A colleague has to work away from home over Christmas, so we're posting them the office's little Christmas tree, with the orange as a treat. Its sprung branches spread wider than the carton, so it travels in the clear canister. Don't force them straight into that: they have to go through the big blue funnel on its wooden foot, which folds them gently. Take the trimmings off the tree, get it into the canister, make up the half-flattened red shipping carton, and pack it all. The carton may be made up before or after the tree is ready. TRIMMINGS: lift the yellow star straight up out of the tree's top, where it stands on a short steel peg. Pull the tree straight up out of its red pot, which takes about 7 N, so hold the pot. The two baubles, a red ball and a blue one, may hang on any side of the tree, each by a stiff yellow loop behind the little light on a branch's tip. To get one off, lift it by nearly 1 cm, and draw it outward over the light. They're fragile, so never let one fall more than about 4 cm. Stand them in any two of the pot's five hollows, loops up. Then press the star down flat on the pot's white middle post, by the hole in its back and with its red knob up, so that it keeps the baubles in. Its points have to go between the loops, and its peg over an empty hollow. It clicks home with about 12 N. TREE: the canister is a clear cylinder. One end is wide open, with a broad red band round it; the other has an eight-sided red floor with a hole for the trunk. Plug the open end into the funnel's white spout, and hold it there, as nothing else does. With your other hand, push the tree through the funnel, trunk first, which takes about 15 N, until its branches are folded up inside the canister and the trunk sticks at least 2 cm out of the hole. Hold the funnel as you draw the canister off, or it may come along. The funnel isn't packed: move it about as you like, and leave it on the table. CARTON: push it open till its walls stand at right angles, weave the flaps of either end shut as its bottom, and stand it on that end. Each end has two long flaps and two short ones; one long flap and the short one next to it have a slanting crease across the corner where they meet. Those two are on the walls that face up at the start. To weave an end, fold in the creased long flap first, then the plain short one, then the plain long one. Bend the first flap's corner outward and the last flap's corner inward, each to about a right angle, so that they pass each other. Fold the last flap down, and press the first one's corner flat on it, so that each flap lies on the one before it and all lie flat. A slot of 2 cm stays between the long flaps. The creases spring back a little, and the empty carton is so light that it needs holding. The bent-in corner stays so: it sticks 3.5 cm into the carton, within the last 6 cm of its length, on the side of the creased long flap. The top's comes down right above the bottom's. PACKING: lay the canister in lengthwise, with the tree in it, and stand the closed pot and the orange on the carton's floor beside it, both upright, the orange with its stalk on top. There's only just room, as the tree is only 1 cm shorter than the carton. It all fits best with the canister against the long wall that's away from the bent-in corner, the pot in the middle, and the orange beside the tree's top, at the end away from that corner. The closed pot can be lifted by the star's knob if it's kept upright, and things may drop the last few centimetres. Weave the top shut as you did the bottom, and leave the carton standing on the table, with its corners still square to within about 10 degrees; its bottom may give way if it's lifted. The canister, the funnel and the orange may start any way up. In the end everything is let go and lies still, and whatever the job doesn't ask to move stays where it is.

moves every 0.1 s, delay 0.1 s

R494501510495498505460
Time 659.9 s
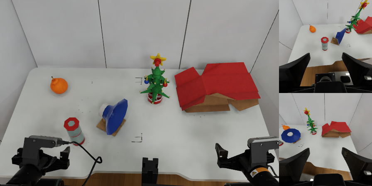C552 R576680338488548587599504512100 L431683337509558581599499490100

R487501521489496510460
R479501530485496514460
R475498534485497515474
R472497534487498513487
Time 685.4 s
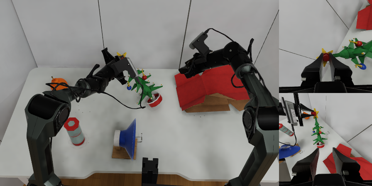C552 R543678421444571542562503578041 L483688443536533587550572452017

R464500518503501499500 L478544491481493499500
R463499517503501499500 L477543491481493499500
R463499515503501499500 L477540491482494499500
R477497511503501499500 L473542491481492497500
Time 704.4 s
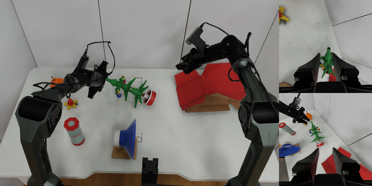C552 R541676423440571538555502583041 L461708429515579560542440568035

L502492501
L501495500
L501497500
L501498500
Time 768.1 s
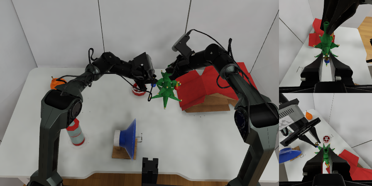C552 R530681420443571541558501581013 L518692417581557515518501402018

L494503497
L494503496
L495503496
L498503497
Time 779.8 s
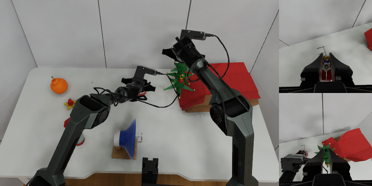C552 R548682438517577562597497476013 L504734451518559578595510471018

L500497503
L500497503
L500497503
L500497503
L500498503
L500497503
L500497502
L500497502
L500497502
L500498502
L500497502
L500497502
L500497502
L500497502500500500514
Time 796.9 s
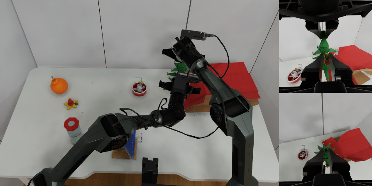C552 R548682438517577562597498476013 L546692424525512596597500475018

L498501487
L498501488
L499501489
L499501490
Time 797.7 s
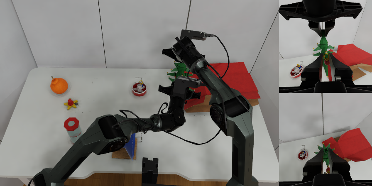C552 R548682438517577562597498476013 L545692419524513596597500475018

L499501497
L499501498
L499501498
L500501498
L500501498
L499501498
L499501498
L500501498
L500501498
L500501498
L499501498
L487496504502499502500
L474492510503498502500
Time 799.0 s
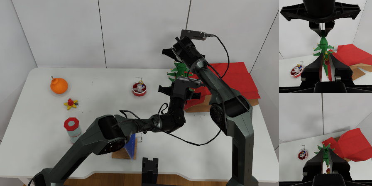C552 R548682438517577562597498476013 L545691418524512596597500475018

L473490512503498502500
L467489516504497501500
L463489517504497502500
L468492513503498502500
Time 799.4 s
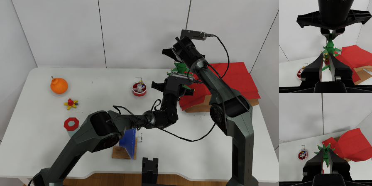C552 R548682438517577562597498476013 L536688421523510597597503477018

L466492513503498502500
L464492513504498503500
L469494511503498502500
L468495511504499503500
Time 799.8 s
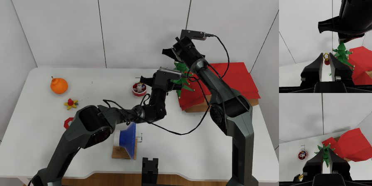C552 R548682438517577562597498476013 L525685426520507598598507479018

L463496513504500503500
L467497511504500502500
L466501513504502503500
L465504514504504504500
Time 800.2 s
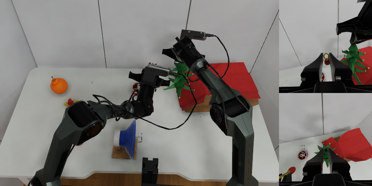C552 R548682438517577562597498476013 L513683430520504598597511480018

L471505511504504504500
L479516515504509503500
L485526519503513503500
L493524514502512502500
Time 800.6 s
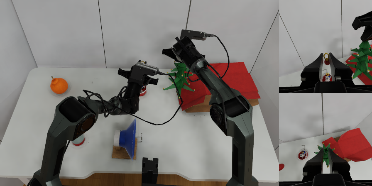C552 R548682438517577562597498476013 L504684434524502597596515476018

L499533513500513503500
L503539513500514502500
L505534510500512501500
L505536508498513500500
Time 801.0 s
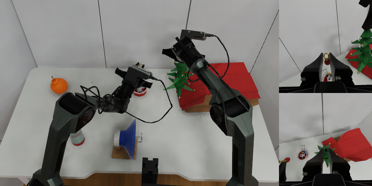C552 R548682438517577562597498476013 L503693439538501592591518462018

L502535509498515500500
L502526507498512499500
L496529504496512499500
L491529502495512498500
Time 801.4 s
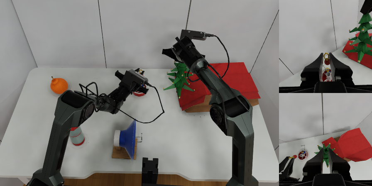C552 R548682438517577562597498476013 L503706442552506585583518447018

L493523500496511498500
L491522499496508499500
L489519499497506498500
L491516498497505498500
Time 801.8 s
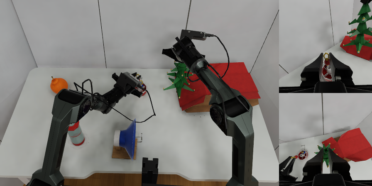C552 R548682438517577562597498476013 L499714442561510579577515438018

L494517497498504498500
L496516498498502499500
L497516498
L498513499
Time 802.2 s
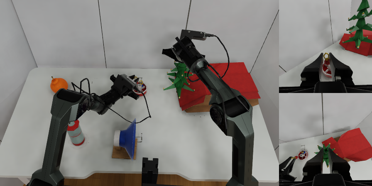C552 R548682438517577562597498476013 L497717442564511576575514435018

L499511499
L499512499
L500512500
L500512500
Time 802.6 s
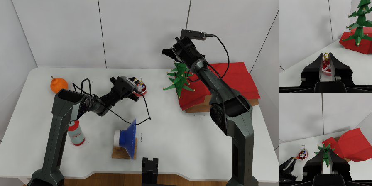C552 R548682438517577562597498476013 L497720441564512576575513435018

L499508501
L499504501
L499502502
L499501502
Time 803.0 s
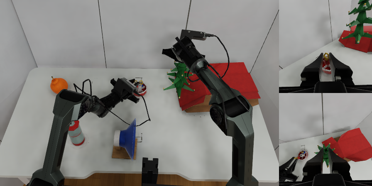C552 R548682438517577562597498476013 L497723441564513575574513434018

L499501502
L499502501
L499502501
L498502501
L498502501
L499502501
L499502501
L499502501
L498503501
L498506501
L498510501
L498512501
L498512501
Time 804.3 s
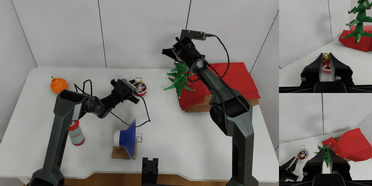C552 R548682438517577562597498476013 L498724441565512575574513434018

L498510501
L498509502
L498507502
L498507502
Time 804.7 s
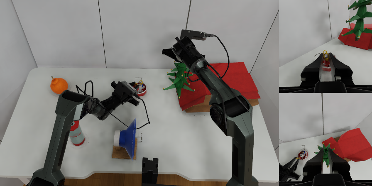C552 R548682438517577562597498476013 L498728440565512575574513434018

L498507502
L498508502
L498509501
L498508501
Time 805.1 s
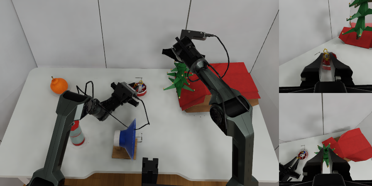C552 R548682438517577562597498476013 L497730441565512575574513434018

L498505502
L498503502
L498502502
L498502502
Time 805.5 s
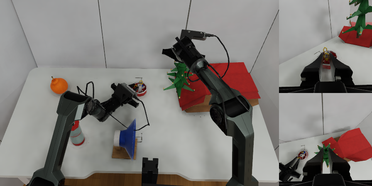C552 R548682438517577562597498476013 L497731441565512575574513434018

L498502502
L498502502
L498502501
L498501501
L498501501
L498501501
L498501501
L498501501
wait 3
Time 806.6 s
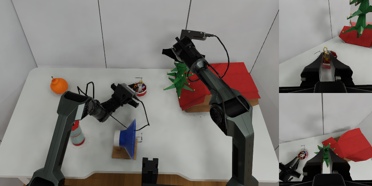C552 R548682438517577562597498476013 L497732441565512575574513434018

hold
hold
L500500500500500500514
L500500500500500500511
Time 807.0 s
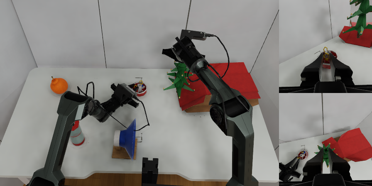C552 R548682438517577562597498476013 L497732441565511575574512434018

L500500500500500500505
hold
hold
hold
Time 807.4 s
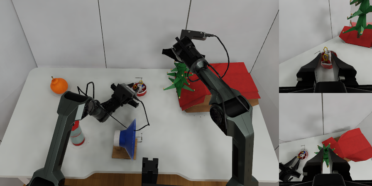C552 R548682438517577562597498476013 L497732441565511575574512434028

hold
hold
L498497497
L495495494
L493491491
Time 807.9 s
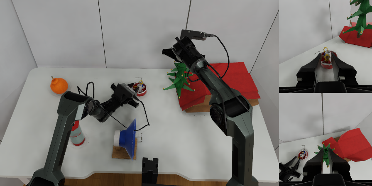C552 R548682438517577562597498476013 L497732441565511575574512434028

L492487489
L492477489
L492471489499500501500
L489476491496496506512
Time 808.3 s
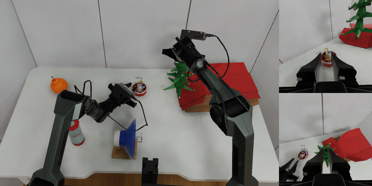C552 R548682438517577562597498476013 L494727438564511576575512435028

L486486493491491511512
L479498494488487515506
L476504494486486516500
L471507492485486516500
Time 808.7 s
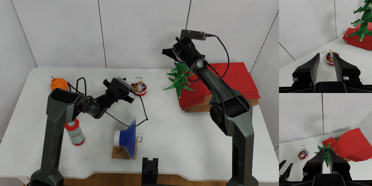C552 R548682438517577562597498476013 L488720438554522581580516442039

L467507491485486515500
L461507489484486515500
L458507487483486514500
L471506489487491510500
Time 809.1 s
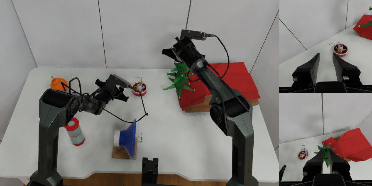C552 R548682438517577562597498476013 L477720436535541584585523453039

L469507488487492508500
L464507486486492507500
L465506486486493507500
L463507485485494506500
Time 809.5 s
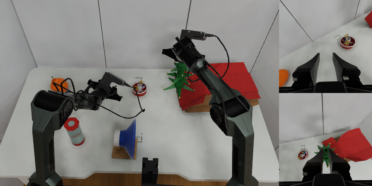C552 R548682438517577562597498476013 L467721434522555581587526459039

L461507484484495505500
L460507483484495504500
L459507482484496502500
L460507482484498501500
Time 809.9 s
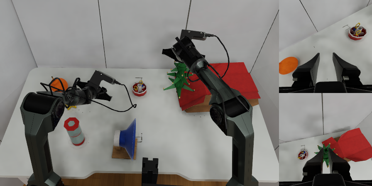C552 R548682438517577562597498476013 L453722430513568573589524462039

L460507483485499499500
L472504487489501500500
L474503488491502498500
L471503487491502495500
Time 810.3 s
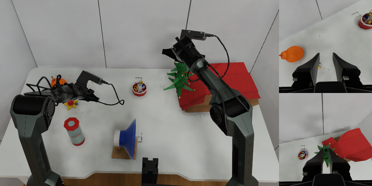C552 R548682438517577562597498476013 L440725426510578562590519462039

L467504485491503494500
L476502489493502495500
L479502489495503495500
L482502490496503495500
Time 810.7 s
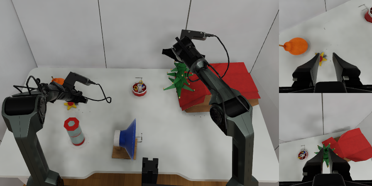C552 R548682438517577562597498476013 L428727423513582556591512461039

L483503489496504495500
L484503490496503495500
L491503492497502495500
L495504492497503495500
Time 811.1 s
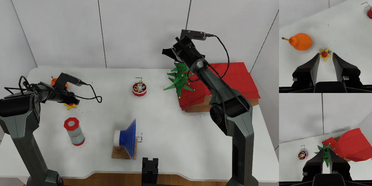C552 R548682438517577562597498476013 L420727421516583554591509460039

L497505492497503495500
L498504492498503495500
L499504493498502496500
L498503494498502496500
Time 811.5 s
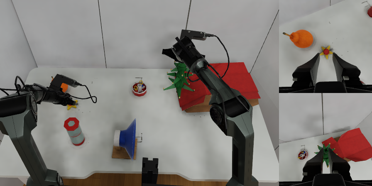C552 R548682438517577562597498476013 L417728420519583553591506459039

L499504493498502496500
L500504493498502496500
L503503495498502496500
L506503495498502496500
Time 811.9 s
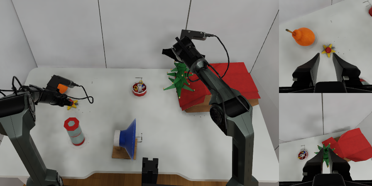C552 R548682438517577562597498476013 L414728419519583553592504460039

L507502496498503497500
L507501496498503497500
L507501497498502497500
L507501496498502498500
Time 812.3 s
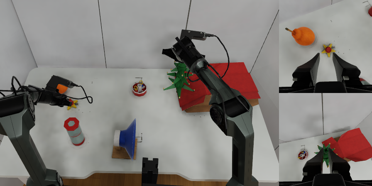C552 R548682438517577562597498476013 L414728419520583553592503460039

L507502496498502498500
L506502496498502498500
L505502496498502498500
L505502496499502498500
L506501496499502498500
L506502496498502498500
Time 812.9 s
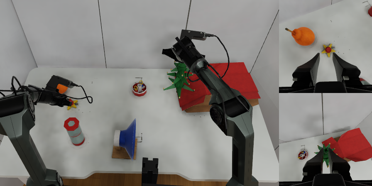C552 R548682438517577562597498476013 L414728419520583553591503460039

L506502496498502498500
L506502496498502498500
L508507499498502497500
L510512502498502497500
L511515505498502498500
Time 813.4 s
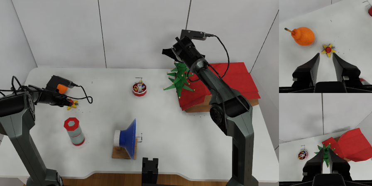C552 R548682438517577562597498476013 L414729419521583552591503459039

L511515507
L512514507
L510512507
L508507505
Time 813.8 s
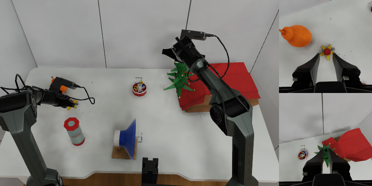C552 R548682438517577562597498476013 L416734421522583551591501459039

L508506504
L508505503
L508506503
L508507503
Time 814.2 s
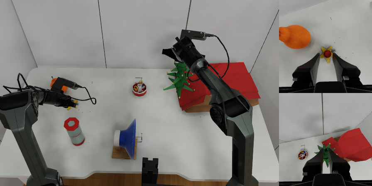C552 R548682438517577562597498476013 L417737422522583551591501459039

L508507503
L508507503
L508504502
L507502501
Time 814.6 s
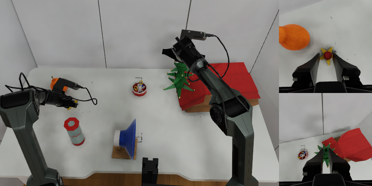C552 R548682438517577562597498476013 L417739424521583551591501460039

L506500500500502498461
L507500500500502498461
L507500499500502498476
L507501498500501498484
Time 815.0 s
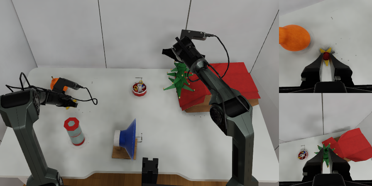C552 R548682438517577562597498476013 L417739424521583551591502460017

L506501498499501498484
L506501498499502498484
L506501497
L506501497
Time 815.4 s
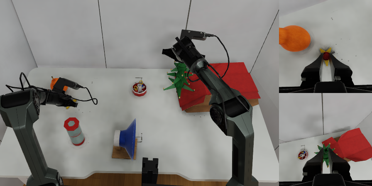C552 R548682438517577562597498476013 L417739425521583552591502460017

L506501497
L506501497
L506501497
L506501497
L506501497
L506501498
L505501498
L504501498
L503500499
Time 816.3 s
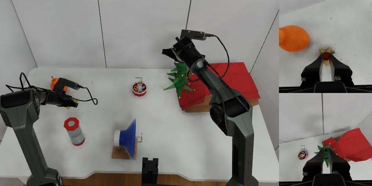C552 R548682438517577562597498476013 L418739424523583551591501459017

L503500499
L503500499
L503501499
L503501499
L503500499
L503500499
L502500499
L502501499
L502500499
L502493499
L502485499
L503479500
L504474503
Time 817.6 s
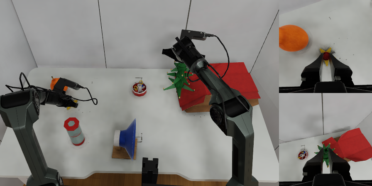C552 R548682438517577562597498476013 L418738423523583550591500458017

L518476509
L531480513
L534485513500501499490
L535486514
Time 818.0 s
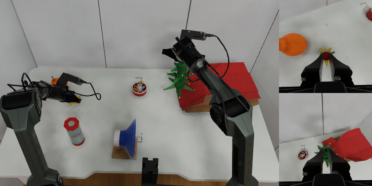C552 R548682438517577562597498476013 L425732426524584549590499457017

L535485515500500499490
L532487514
L534488513500501499490
L536490513
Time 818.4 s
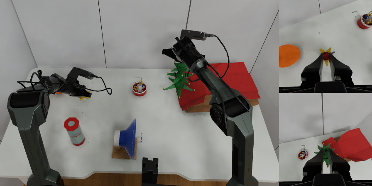C552 R548682438517577562597498476013 L435728430525583549590499456017

L534492511
L536492511
L537491511500500499490
L534491511
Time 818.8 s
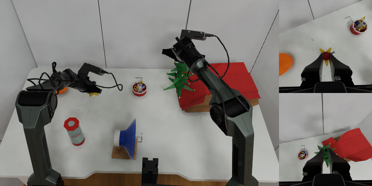C552 R548682438517577562597498476013 L448726434527584547589498454017

L536490510
L538490511
L534491510500500499490
L536490509
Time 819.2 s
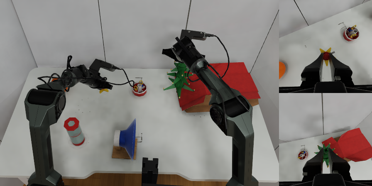C552 R548682438517577562597498476013 L460723437527584547589497454017

L537490510
L535490509
L537490508502499500490
L539490508
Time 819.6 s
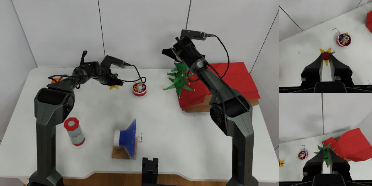C552 R548682438517577562597498476013 L471721440527584546588497453017

L535490508
L537489508502498500490
L538489508503498500490
L535490507503498500490
